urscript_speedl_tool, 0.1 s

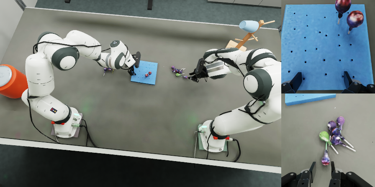R 410 1146 563, -50 84 19, 37 1 93, 33. L -21 1188 634, 37 93 -5, -14 0 -99, 85. Camera 1206, 2 94 34, 100 -2 0

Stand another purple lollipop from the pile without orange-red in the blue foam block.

speedl(in_tool([0.000, 0.004, 0.073, -0.09, 0.01, 0.07]), a=5) # right
rq_move(159) # right
speedl(in_tool([0.000, 0.000, 0.000, 0.00, 0.00, 0.00]), a=5) # left
rq_move(14) # left
